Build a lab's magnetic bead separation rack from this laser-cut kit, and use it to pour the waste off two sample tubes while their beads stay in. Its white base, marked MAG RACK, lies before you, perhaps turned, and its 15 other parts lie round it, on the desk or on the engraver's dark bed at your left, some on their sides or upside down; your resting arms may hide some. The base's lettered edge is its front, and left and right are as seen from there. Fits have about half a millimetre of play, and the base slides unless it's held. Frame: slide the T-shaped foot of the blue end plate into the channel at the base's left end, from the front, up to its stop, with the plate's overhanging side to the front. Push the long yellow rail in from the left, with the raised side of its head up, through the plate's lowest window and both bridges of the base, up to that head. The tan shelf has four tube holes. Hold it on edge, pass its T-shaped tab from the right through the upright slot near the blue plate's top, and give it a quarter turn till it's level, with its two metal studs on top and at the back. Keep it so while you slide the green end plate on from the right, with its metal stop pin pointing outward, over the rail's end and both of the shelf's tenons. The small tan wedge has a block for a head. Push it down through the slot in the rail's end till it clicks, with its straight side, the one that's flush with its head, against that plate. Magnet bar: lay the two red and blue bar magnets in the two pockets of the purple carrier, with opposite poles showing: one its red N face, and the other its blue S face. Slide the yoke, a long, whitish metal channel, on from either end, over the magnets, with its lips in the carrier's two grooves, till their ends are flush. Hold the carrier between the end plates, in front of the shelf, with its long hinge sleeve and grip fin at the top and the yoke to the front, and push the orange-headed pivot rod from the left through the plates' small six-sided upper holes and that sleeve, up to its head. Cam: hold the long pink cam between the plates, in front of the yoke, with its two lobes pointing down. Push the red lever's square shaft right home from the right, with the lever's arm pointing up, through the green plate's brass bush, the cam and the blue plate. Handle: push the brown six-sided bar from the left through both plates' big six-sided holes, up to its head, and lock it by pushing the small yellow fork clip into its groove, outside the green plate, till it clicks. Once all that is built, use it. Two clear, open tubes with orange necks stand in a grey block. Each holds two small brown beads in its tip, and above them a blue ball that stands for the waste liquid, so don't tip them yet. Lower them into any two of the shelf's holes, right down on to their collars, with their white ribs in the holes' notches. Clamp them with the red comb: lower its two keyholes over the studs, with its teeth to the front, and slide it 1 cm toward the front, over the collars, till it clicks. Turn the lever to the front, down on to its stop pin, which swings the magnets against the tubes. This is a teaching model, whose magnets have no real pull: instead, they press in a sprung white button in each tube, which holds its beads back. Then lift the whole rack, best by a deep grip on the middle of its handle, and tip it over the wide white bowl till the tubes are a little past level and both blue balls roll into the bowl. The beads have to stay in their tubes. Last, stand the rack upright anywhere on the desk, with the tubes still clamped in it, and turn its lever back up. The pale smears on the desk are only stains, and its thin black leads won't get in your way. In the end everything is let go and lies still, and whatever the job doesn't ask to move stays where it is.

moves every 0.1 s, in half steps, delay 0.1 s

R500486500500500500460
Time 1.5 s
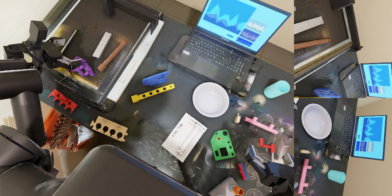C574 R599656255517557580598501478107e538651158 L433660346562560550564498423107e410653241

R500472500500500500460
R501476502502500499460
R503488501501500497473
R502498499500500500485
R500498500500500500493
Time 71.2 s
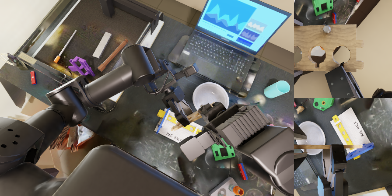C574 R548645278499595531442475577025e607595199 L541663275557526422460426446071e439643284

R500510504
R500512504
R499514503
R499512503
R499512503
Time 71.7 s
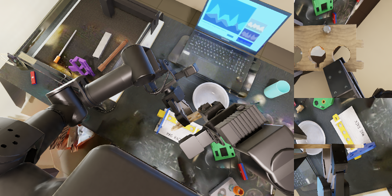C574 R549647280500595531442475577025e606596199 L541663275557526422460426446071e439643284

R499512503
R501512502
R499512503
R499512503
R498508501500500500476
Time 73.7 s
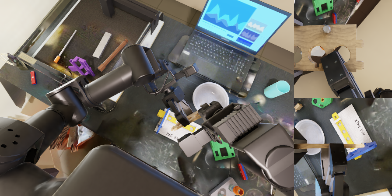C574 R548651281499595531442474577008e606597200 L541663275557526422460426446077e439643284

L500500500500500500505
hold
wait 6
R509508495499502503493 L495498507
R515516490497504504493 L491496514
R520522487497506504493 L489494517
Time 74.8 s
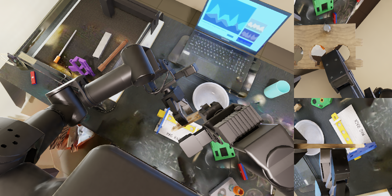C574 R549652280499595531443474578008e606597199 L540663276557526422460426446087e439643284

R518522488498506505493 L488492520
R520522487497508504493 L488492520
R520522487497508504493 L490494519
R518522488498506505493 L489494517
R518522488497506504493 L489494517e486488516
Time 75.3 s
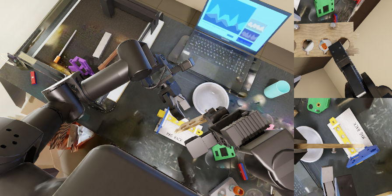C574 R554656278497595530448473581008e607598193 L537662280557526422460426446087e437642286

R517522489496508505493 L484492513503504501460e486484521
R515524490497508506493 L480498509506508503460
R518524491497508506493 L481496503508510502460
R518524488497510506493 L480494501508510502466
R517524489497510506493 L479492502507510501478
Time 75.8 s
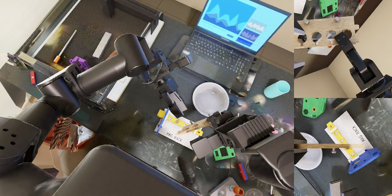C574 R558662275494596527455473585008e607598188 L533660282553529420458427446040e434638291

R517526489495510507493 L480494504508510502489
R515522490497508506493 L481496503508508502500
R515522490497510506493 L485496501509510500500
R512526489496512509493 L485500501509512500500
R513528491496512509493 L487498500511512499500
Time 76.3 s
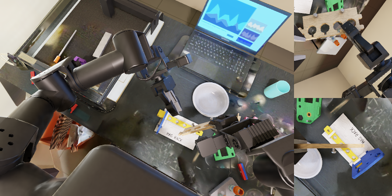C574 R562668273490596525464473589008e607599185 L528659282545534418453430446024e432634294

R515526490496512509493 L487498500511512499500
R515526490496512509493 L487498500511512499500
R511518494497508504493 L491500500506508499500
R509518495497508506493 L491500500506510499500
R508522494496512509493 L488502499510514497500
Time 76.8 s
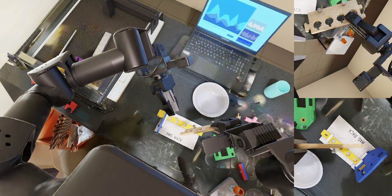C574 R565673271487596523474474593008e607599182 L525658282538539416448435445024e431631297

R511526492494516510493 L489500501512514496500
R511528492495516512493 L488500499512514496500
R509518495497510506493 L493500499508510498500
R509520495497510506493 L490500498510512497500e495480516
R505524497497514511493 L487502498513516495500e494476519
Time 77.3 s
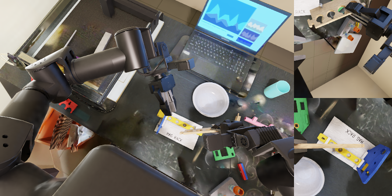C574 R567679269481596521486476596008e607601181 L522659282530545416440440447024e430629299

R506530494493518513493 L487502500515516494500
R506522494494514510493 L491500500512514496500
R504522498497514511493 L490502498511516494500
R502526499496518514493 L489502497514518492500
R501530497491520514493 L487504498516518492500e493474517
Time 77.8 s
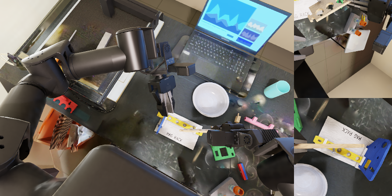C574 R568685268473594520503480598008e606603181 L519659282520553418429450451024e429624303

R498530501492522515493 L487502498516520492500e493472517
R495528503492522515493 L485504501518522491500
R496526500493520513493 L487502498516520492500
R489522506494520514493 L487504498516518492500
R483522507492520515493 L487504498517520489500
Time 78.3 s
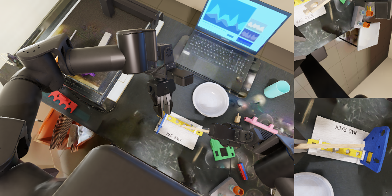C574 R567692269464591520524488596008e605606182 L516660281511563423417464458024e428620305

R484518508493518513493 L489504497516518492500e494474514
R481512510497516511493 L492504498512514493500e495472516
R477506512496514509493 L492502502511512494500
R473504512496512509493 L493504499511512494500
R472502515497512511493e490522507 L492504498511512494500
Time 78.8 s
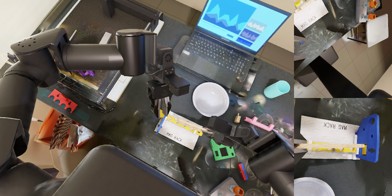C574 R563695271458589520538497592008e604610184 L514661280506570429410473466024e426616308

R477502512496510509493 L494502497509510495500
R485504506498506505493 L490506498516516492500e494478510
R495504503 L486508499523524488500e492472511
R498504501 L482508500527528488500
R496502502 L486508499527526488500
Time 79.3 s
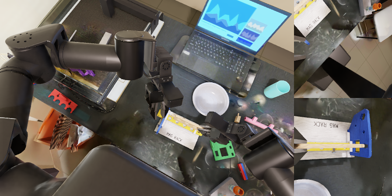C574 R558696273455587522544501590008e602613186 L511662280501580440403486479024e425612309

R496502502 L486510496526526486500
R498504501 L485510497526526486500
R498504501 L485510497526524489500
R496504502 L487510498527524490500
R496504502 L487512498528524489500e495478507
